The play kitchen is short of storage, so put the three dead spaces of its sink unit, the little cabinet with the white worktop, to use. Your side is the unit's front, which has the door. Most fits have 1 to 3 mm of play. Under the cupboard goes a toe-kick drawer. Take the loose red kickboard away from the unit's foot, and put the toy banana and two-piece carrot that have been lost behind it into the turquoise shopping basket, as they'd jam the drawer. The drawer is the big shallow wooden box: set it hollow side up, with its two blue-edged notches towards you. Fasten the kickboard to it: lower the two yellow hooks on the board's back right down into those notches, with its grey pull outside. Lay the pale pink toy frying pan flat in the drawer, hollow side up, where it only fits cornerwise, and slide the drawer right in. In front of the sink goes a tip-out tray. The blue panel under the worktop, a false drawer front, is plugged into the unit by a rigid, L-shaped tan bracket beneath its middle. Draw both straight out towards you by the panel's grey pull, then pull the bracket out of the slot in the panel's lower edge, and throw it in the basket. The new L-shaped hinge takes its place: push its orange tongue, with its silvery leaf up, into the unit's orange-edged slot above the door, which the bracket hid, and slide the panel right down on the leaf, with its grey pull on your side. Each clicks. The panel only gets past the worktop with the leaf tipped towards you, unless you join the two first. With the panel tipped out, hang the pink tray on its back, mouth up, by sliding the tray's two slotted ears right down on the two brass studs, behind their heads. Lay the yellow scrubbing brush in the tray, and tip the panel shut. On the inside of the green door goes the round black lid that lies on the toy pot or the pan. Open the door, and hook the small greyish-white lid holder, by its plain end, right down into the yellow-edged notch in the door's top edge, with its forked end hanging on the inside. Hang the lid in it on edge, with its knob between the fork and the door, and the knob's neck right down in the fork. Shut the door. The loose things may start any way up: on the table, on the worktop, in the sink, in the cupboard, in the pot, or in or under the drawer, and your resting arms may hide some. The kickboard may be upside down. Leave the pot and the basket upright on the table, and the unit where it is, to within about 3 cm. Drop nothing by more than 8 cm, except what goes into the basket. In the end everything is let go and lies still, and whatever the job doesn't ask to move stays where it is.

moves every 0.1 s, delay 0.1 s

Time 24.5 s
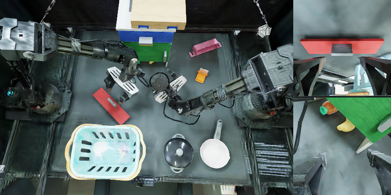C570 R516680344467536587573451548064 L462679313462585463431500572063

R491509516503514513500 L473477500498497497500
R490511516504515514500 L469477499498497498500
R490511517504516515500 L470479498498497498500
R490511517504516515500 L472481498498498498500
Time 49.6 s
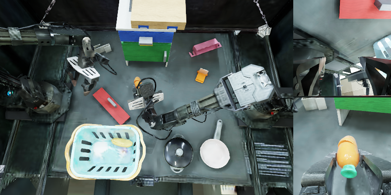C570 R489679330465534587594509534033 L430667318473582450425515564063

R501473458488479505490
R501473458488479504490
R501473457488479504490
R501474457488479504490
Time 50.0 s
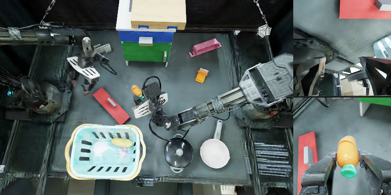C570 R488670317444544571583521552033 L430667318473582450425515564063

R501475456488478504490
R502475456488478504490
R502476457489478504490
R502476457489478504490
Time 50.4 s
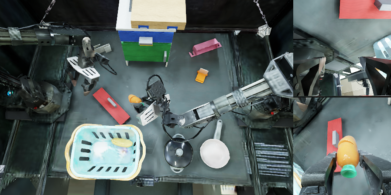C570 R487662304427549548567535566033 L430667318473582450425515564063

R503476456489478503490
R503476456489478503490
R503476457488478504490
R502479457491480504490
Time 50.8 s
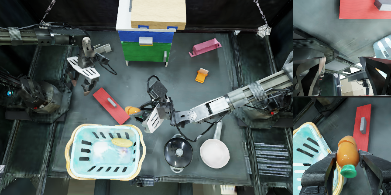C570 R486653290416550521546548575033 L430667318473582450425515564063

R501480459493482504490
R500485468496486503490
R494486466504491504490
R487486462511495506490
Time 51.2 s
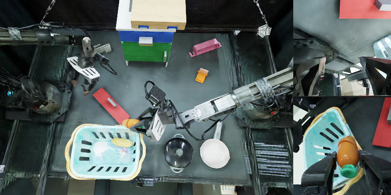C570 R486648279412547502530554578033 L430667318473582450425515564063

R485495464517499506490
R486504470520503505490
R486508481521508505490
R486509486521509505490
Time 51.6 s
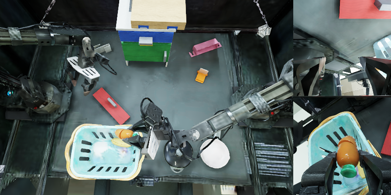C570 R480646270409540512529540587033 L430667318473582450425515564063

R487509488521510505490
R488508488520509505490
R493506490513506503490
R495505491511505502490
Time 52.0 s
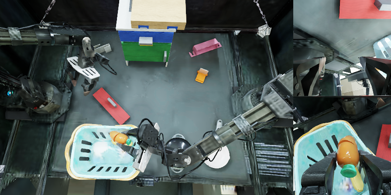C570 R475650268410530531538520590033 L430667318473582450425515564063

R494504491511505502490
R494504491511505502490
R496503490509503502490
R497503490509503502490
